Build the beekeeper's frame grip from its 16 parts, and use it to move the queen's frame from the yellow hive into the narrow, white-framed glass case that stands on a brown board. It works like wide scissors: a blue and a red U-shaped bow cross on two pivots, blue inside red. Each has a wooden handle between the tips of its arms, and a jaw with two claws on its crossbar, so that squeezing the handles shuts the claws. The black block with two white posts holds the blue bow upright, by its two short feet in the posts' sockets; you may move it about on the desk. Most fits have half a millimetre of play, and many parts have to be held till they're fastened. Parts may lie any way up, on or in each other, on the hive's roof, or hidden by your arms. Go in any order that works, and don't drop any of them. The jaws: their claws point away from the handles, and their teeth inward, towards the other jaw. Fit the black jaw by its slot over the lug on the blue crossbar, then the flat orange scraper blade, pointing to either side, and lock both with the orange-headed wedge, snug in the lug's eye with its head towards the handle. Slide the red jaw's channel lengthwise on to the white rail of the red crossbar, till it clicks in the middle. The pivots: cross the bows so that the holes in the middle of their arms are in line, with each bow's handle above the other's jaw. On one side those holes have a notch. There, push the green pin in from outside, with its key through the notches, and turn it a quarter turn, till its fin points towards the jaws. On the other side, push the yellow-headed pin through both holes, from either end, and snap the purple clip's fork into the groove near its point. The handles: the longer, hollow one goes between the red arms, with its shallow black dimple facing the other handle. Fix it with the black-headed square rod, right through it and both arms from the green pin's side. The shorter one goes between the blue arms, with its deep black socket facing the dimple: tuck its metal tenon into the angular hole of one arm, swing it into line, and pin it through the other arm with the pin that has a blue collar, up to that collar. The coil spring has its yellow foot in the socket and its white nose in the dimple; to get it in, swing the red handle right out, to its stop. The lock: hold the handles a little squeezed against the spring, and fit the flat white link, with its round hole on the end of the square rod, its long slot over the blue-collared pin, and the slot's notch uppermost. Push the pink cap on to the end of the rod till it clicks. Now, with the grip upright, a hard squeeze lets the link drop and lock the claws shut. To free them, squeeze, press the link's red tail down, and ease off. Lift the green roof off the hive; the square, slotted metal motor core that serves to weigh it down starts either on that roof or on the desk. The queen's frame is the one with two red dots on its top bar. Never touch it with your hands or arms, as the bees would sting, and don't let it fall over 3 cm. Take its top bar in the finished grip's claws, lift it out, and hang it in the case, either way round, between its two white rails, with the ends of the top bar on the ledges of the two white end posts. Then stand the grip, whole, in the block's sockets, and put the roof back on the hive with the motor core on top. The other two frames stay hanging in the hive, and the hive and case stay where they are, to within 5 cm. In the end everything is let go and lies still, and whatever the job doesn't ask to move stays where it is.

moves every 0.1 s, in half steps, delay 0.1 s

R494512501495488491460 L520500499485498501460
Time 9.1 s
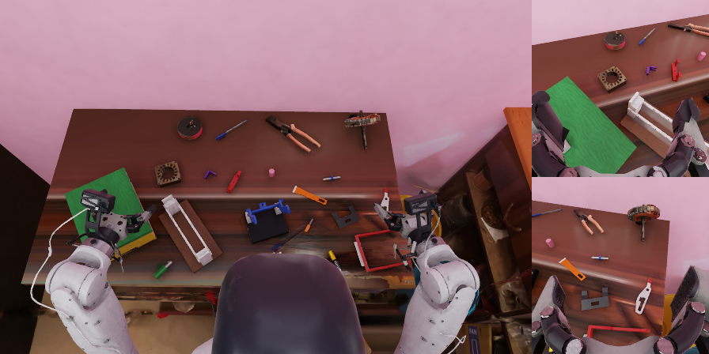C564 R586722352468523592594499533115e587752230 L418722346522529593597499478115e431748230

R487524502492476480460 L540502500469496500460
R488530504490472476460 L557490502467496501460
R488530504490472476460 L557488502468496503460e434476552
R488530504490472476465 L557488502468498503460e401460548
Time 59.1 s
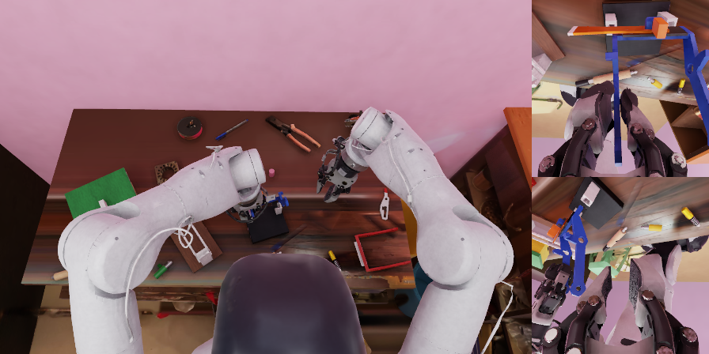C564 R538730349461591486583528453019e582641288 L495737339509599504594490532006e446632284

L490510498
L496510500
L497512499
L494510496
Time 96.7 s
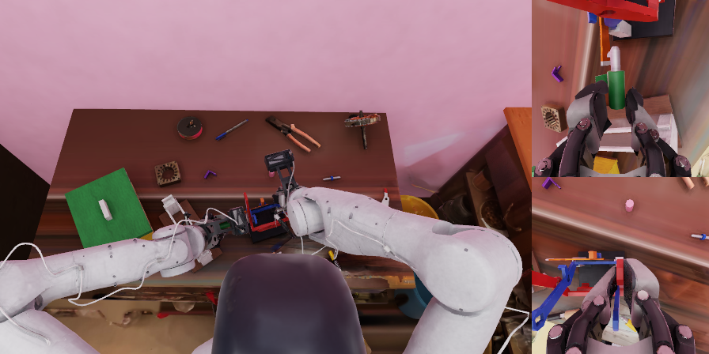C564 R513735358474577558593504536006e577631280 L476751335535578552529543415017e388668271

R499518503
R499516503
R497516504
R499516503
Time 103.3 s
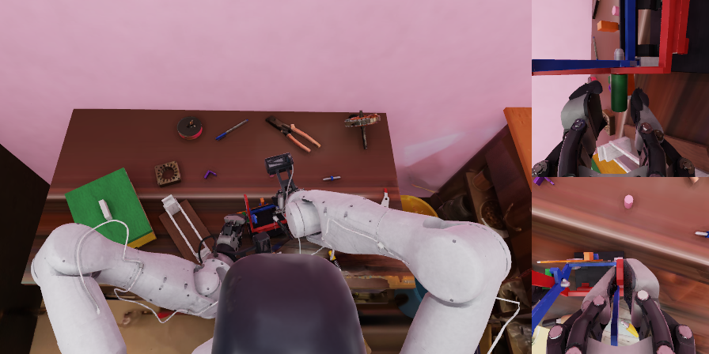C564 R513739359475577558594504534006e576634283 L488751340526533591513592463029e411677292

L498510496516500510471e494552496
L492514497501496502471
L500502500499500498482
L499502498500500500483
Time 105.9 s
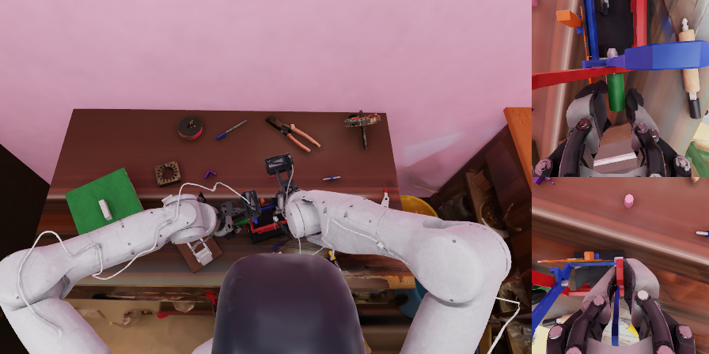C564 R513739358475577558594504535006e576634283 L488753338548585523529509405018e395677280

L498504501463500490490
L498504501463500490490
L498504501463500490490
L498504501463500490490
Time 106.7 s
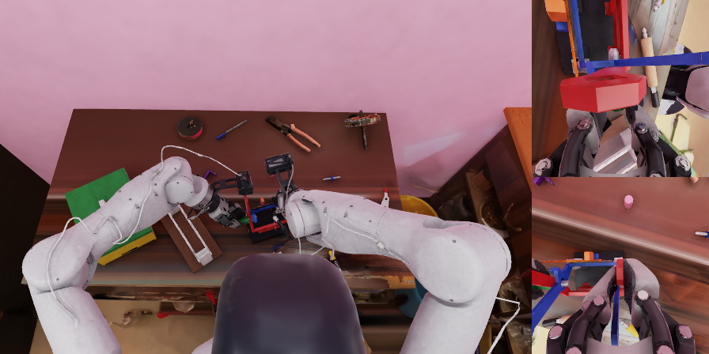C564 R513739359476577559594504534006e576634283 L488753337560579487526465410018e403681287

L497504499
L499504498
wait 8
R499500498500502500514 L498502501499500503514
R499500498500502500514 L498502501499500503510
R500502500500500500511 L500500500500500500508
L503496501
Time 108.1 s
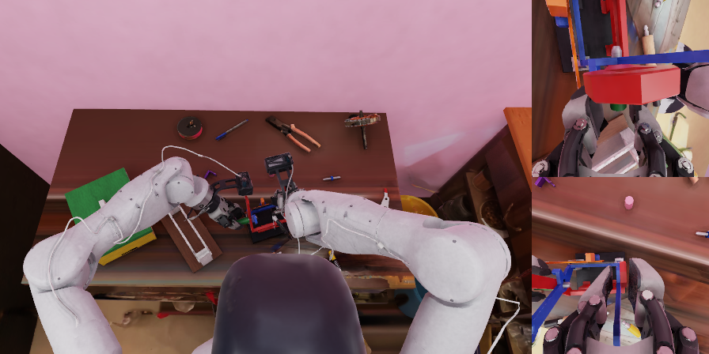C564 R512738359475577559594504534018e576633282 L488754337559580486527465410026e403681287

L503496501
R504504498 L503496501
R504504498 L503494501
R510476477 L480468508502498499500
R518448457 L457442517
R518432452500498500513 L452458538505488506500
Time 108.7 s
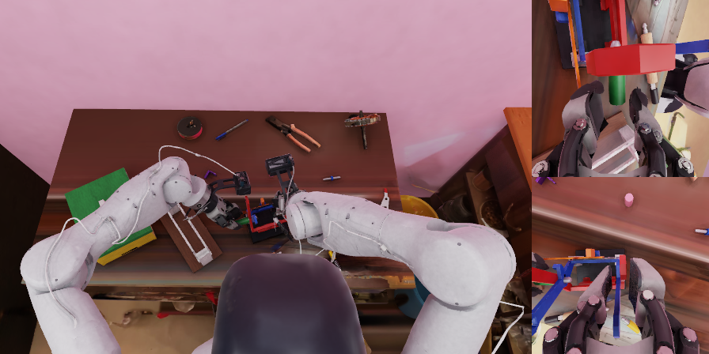C564 R514734355476577558594504534018e579631279 L484750338559580486528464411026e402680286

R515436454500494500513 L461490551508478512500
R515444459500492500508e544476450 L467508549505478511500
R523464452499482498500e555486454 L465512554505476511500
R530486444498474496500 L461518560507472514500
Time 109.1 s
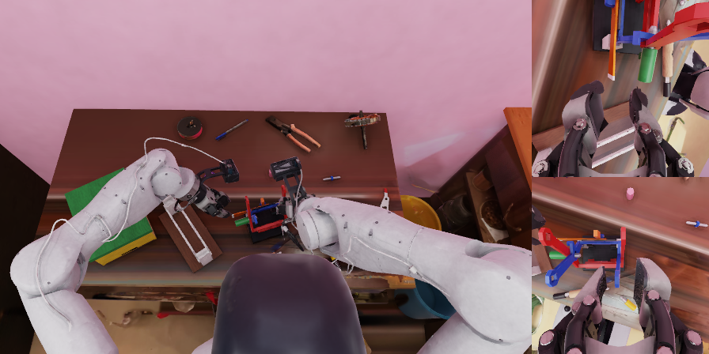C564 R517723344470578555590503544031e587625268 L475752350552585501547472417026e401679285

R530498453495482496500 L474514545505478511500e503512501
R531524464495482496500 L476512541505480509500e504514503
R530548467498476496500 L474516545505476511500
R534560465495478496500e538522508 L472516546505478511500
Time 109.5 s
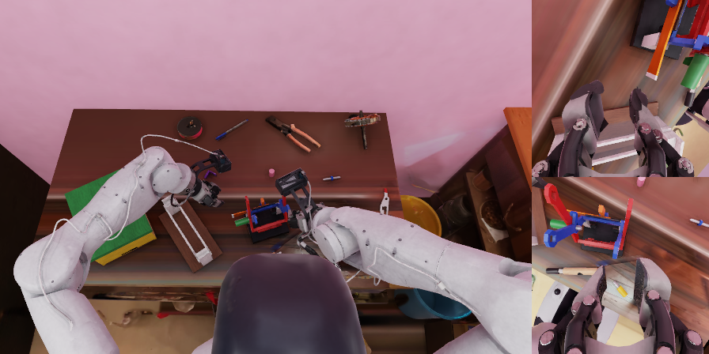C564 R522727337464579550582502557031e594625264 L469755358545589511561479424026e401680286

R532562466494478496500e536526513 L474516545505478511500
R531566464494476496500 L470518547505476511500
R534568465494476496500 L472518546505478511500
R534566465494476496500 L470520547505478511500
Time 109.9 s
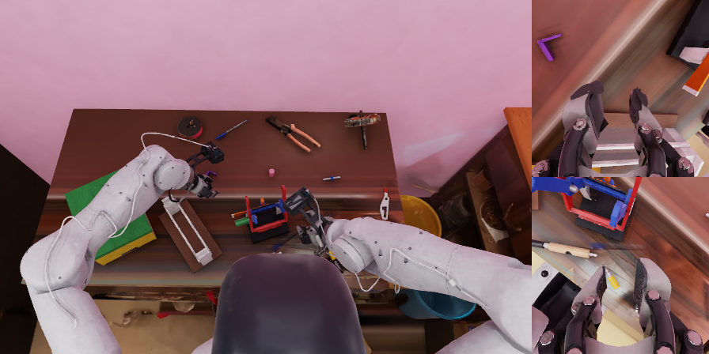C564 R527739330458581541570501571031e599629266 L463759367535591520574487434026e404681288

R534566465493478495500 L471520549504476512500
R531566464493478495500 L472518546504476512500
R532566466495476496500e523532522 L472518546506478512500e524518512
R534566465495476496500e524536521 L470518547506478512500e525522514
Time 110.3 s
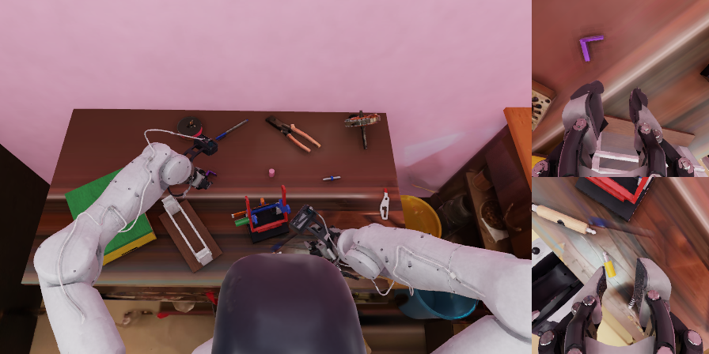C564 R532751323454583531556500583031e602633269 L456763377522593529585496447026e408682290

R528560467495480498500 L476518541505478509500
R520540478495488498500 L487510527503486505500
R519534484496490497500 L495502512
R515532486498488496500 L500498504
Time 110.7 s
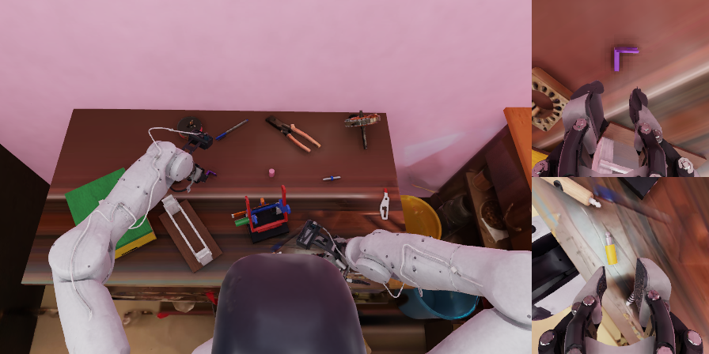C564 R536759318452584523545501589031e604637272 L452766382515593532590501456026e412685292

R516534483496490497500
R513526486497492499500 L503498501
R511522487497494499500
R511518490497496499500
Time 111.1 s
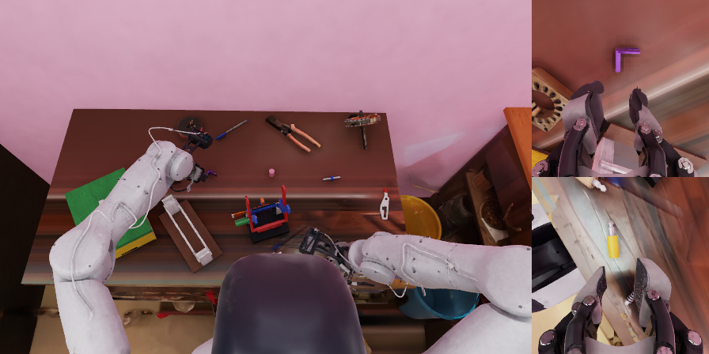C564 R538764315451585519539502592031e604639274 L452766382514593533590501456026e412685292

R509516491499496498500
R509516491499496498500
R509516491497494499500
R507516492
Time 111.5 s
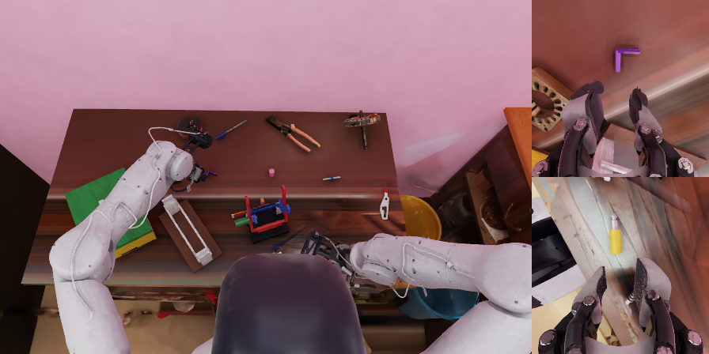C564 R540767313451585516535503594031e604641275 L452766382515593533590501456026e412685292

R507510496
R504506495
hold
hold
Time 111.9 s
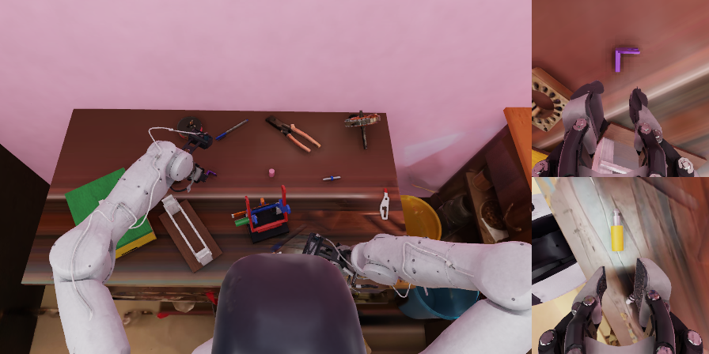C564 R540769313451586516535503594031e604643278 L452766383515593533590501456026e414686293

hold
R492522502499498498500 L505518509500502500500
R483536502 L508534516
R479538502 L506544512498502501500
R482532500500496500500 L502538508
R488518499 L498522505500502500500
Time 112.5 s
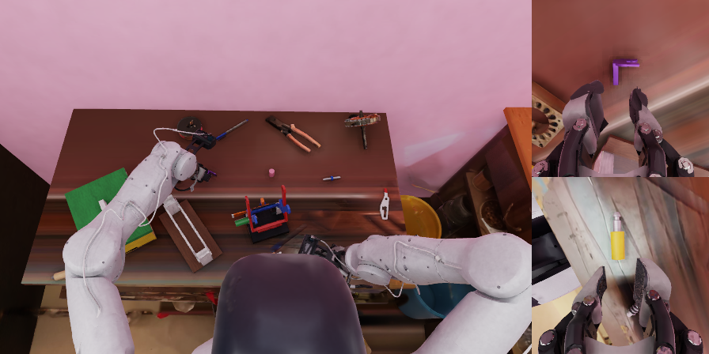C564 R537775313451586515534503594031e602646282 L454772385515593532589501455026e417688294

R491514500 L499520503
R492514502 L498520505
R492516502 L501522502
R492514502 L499518503
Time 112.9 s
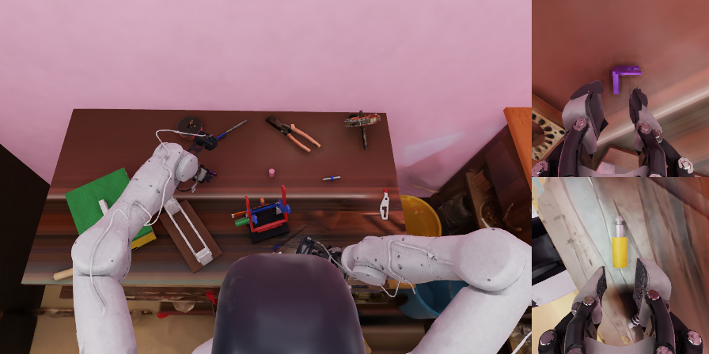C564 R536778313451586515533503594031e601649285 L455775387516593533589501454026e420690295

R490514503 L499518503498502501500
R492512502 L499518503
R492512502 L499518503
R494508501500498500469 L498512501498500501473
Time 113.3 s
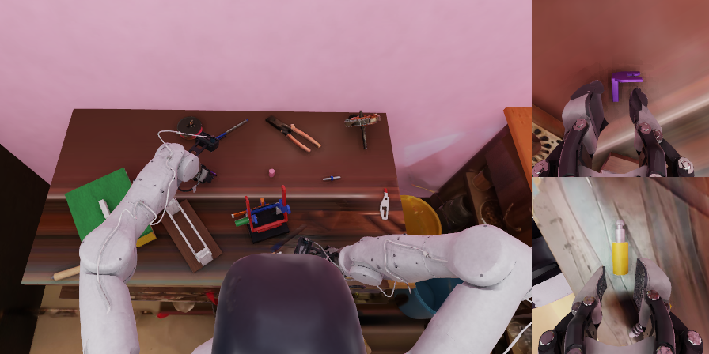C564 R535780314451586514533503594025e600651286 L455777387516593532588501453021e423692296

R496502500500498500469 L497508499498500501473
R498500501500500500481e506504499 L497504499500500500485
R498500501500500500485e508504498 L496504497500500500494
R498500501500500500485 L496504497500500500495
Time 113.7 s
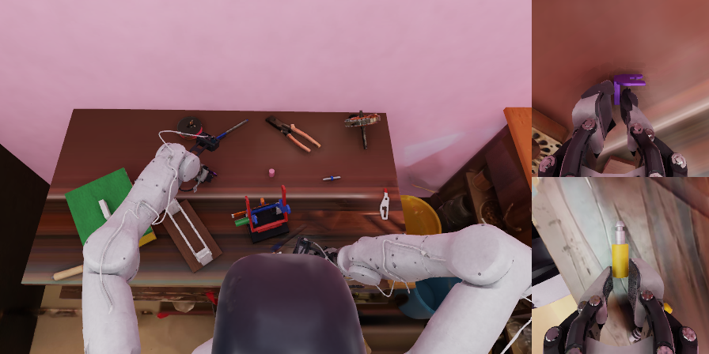C564 R534780314451586514533503595016e600651287 L455778388516593532588501453006e423692296

R498500501500500500485 L496504497498498501495
L496504497
L498504496
L499504498
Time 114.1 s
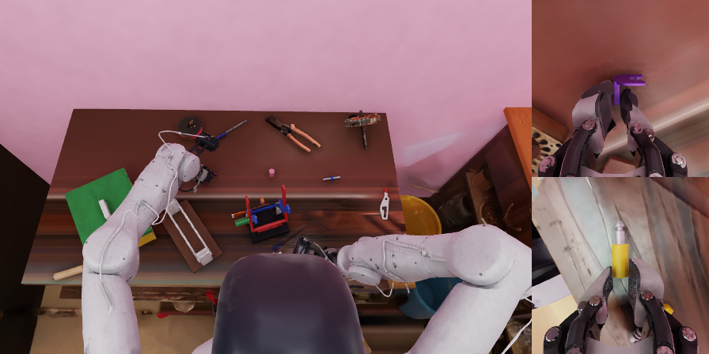C564 R534780314451586514532503595016e600652286 L455778388516593532588501453006e423692296

L499504498
L498504496
L498504496
L498504496
L496504497
L496504497
L496504497
L498504496
L498504496
L498504496
R500476500 L498480496
R501452502502500499490 L500454496
R497448513513496500490 L513432495503506501495
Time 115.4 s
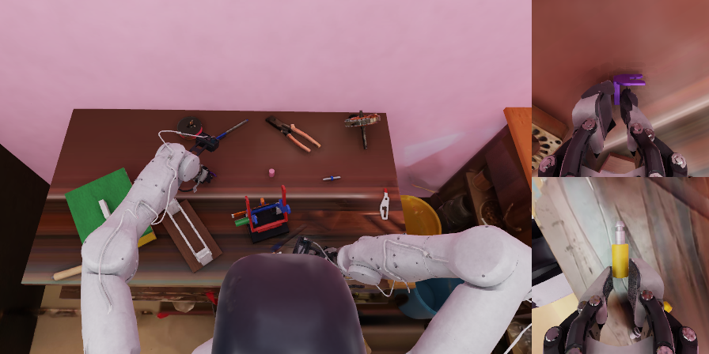C564 R534775314451586516532501595016e601649284 L455773387515594531588501453006e421689295

R499460521521492501490 L524428490505510504495
R500470518521492501490 L528436485503512505495
R501474520522492500490 L530436484503512505495
R498478519522492500490 L529436483505512504495
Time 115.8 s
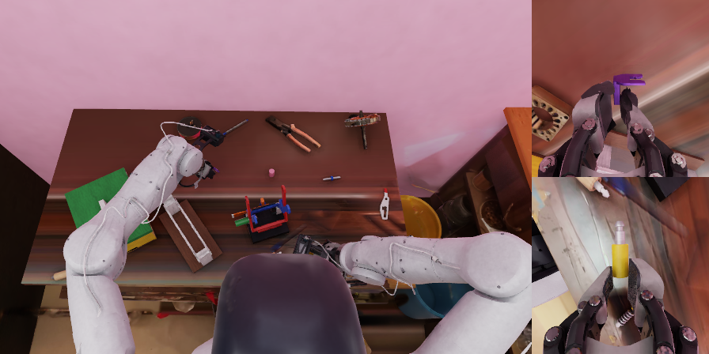C564 R534769319450583526527486595016e602645281 L461760383515594532584505446006e417683295

R499480521522492500490e511498490 L533432481505514506495e483476493
R501488511513494500490e512500492 L519456488502510504495e491490496
R499488512513494500490 L526456489503508501495
R499482516520492499490 L526448485503510505495
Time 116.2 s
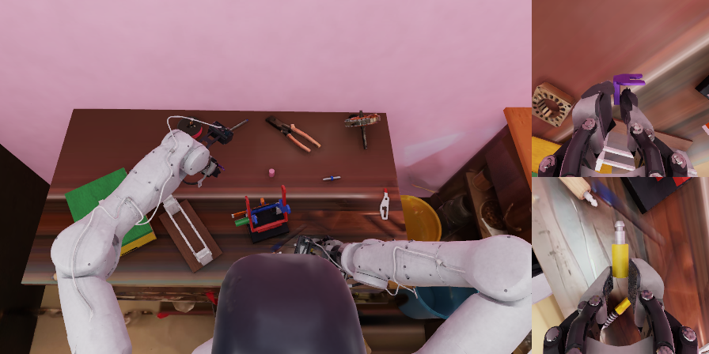C564 R534767322449580533523476594016e603644280 L465752381514594532581508442006e415679294

R498480519522492500490 L536432482505514506495
R500488509513494500490 L522454491504508503495
R500488509513494498490 L520456490502508504495
R499484516520492499490 L523448484501510506495
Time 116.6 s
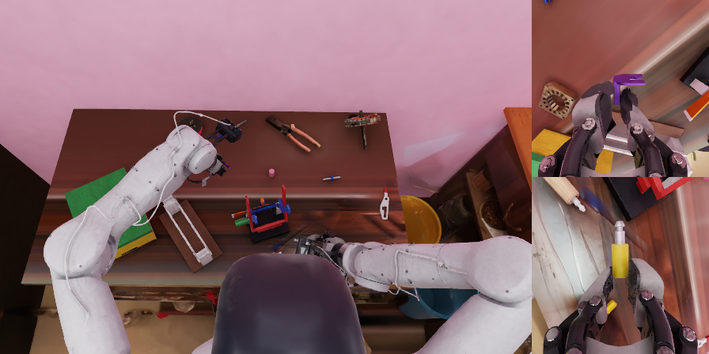C564 R534764326448575540519464591016e603644279 L470742378513594533576512436006e415674294

R497482520524490499490 L537432481505514506495
R500490509513494498490 L526456489504510503495
R499492507513494498490e506504499 L528462485503512505495
R499488516520492499490e507508501 L537458476504516507495
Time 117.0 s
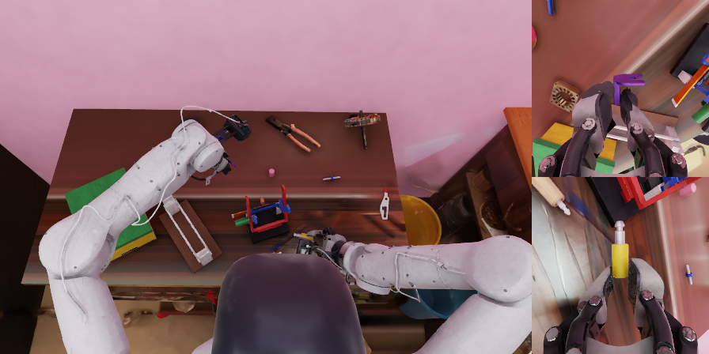C564 R533760330446570547514452587016e603644279 L475733375512593534571516431006e416669294

R500488518522492500490 L551446472506518508495
R500490518522492500490 L553472468505520509495
R500490518522490500490 L561500466505524511495
R500492518521490498490 L560514464505524511495
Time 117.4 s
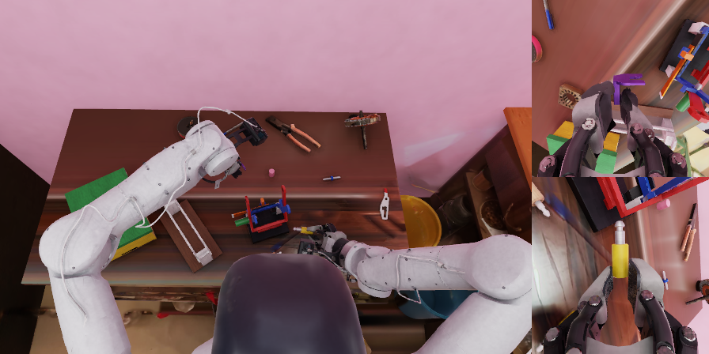C564 R533757335443560555509438578016e603646281 L486727369511593536559523423006e419666295

R500494518521492498490 L556524465505522511495
R497496517521492498490 L555532467505522511495e526488507
R499498516521490498490 L556540465505522511495e531492509
R500502509511494499490e507516505 L532524479504514507495
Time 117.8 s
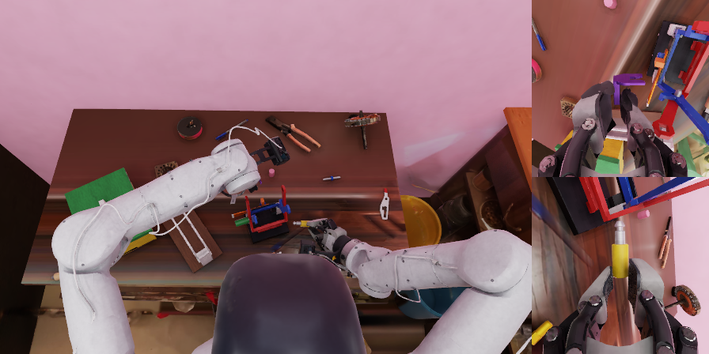C564 R532755340440551562504425566016e602648283 L498734361510592538544530415006e425665296

R500502509511494499490e512520505 L532524479503514505495
R497496517520492499490 L543534474504518507495
R499498521522492500490 L555544463503522510495
R500504509513494498490 L535528475502512508495
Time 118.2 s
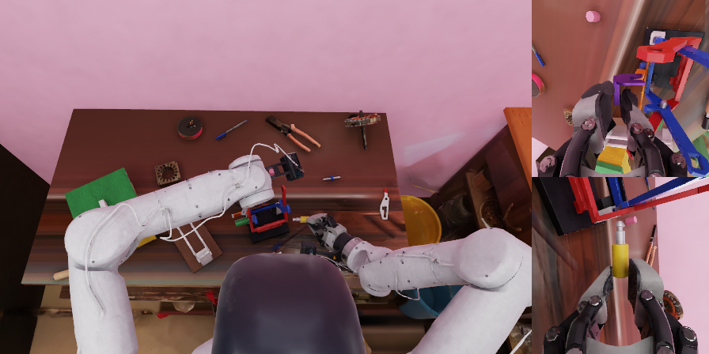C564 R532753343437543565502418557016e603652285 L505739357510592539533534412006e428666298

R500506513517492498490e514532506 L512512489
R497500524529488499490e519546511
R501502533534490501490
R499504530533488499490 Le502488499
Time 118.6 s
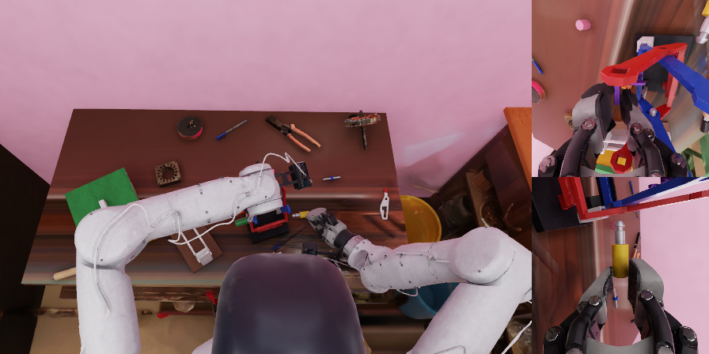C564 R532752348433531568499408540016e605659287 L507740356509592539531535412006e431666298

R498508514519492497490e517538503 Le504486498
R498506514515494499490e529542494
R498500519521492501490
R501502520521492501490
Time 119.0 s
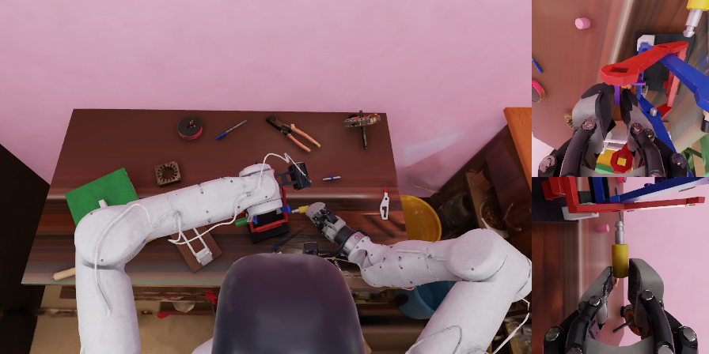C564 R531752353428520567495403524016e608668288 L506741356509592539531535412006e431665298

R501504511511496499490e526534489
R501502511511498499490e523532488
R498498514514496502490
R498500514516494501490
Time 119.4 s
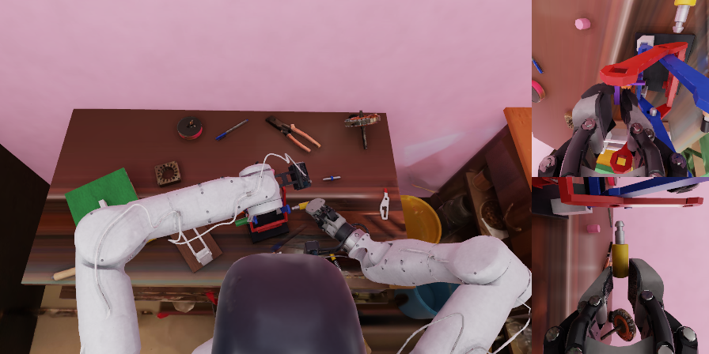C564 R531752355426514566494401514016e611674287 L506741356509592539531535412006e431665298

R497502513515492499490e512536494
R498502510511496499490e519534488
R503502505
hold
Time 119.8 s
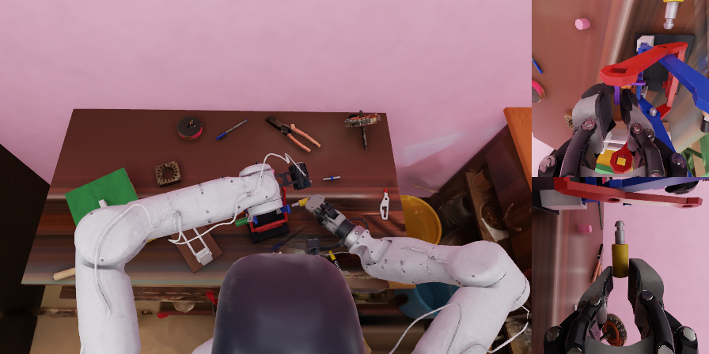C564 R531752357425510565494400508016e613679286 L507741356509592539531535412006e431665298

hold
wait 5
R492504497
R485506497499498503490
R479508495e512528492
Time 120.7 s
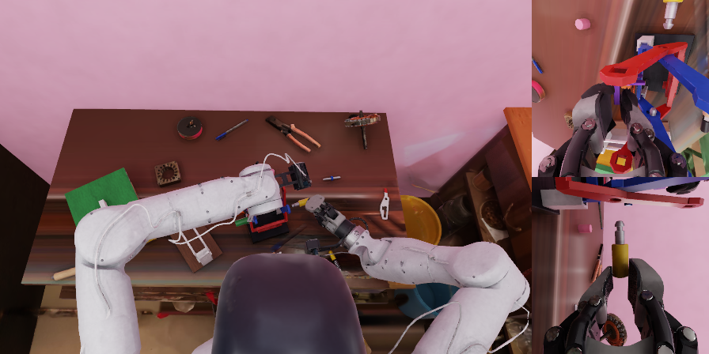C564 R529753356424510564494400508016e614681285 L507741356509592539531535412006e431665298

R480508497e518534486
R488504499
R487502497
R489500497e513520486
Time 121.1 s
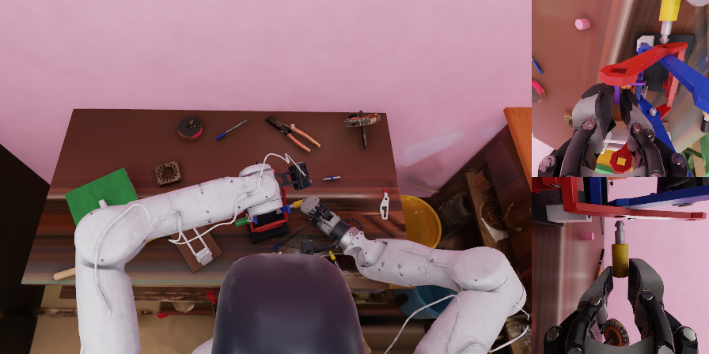C564 R527754356424509565494400508016e615685284 L507741356509592539531535412006e431665298

R486500494e519526481
R496494497
R495492496
R491494496
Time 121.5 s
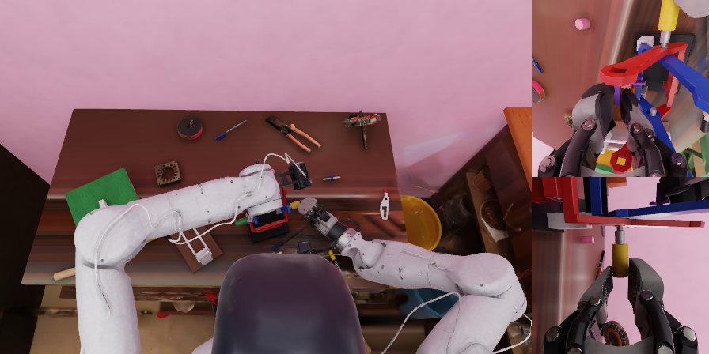C564 R525754355424509564494400508016e618687282 L507741356509592539531535412006e431665298

R484494495e512520485
R485494497503498496490e517520480
R493496495501500493490
R495500498499494498490
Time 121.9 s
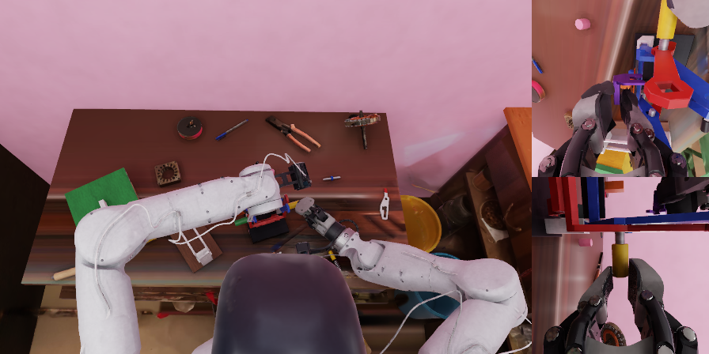C564 R523752355424511564492401507016e619690280 L507741356509592539531535412006e431665298

R493502499497488508490
R494506496497496511490
R495506496497508511490e505532488
R496502493499512503490e511526483
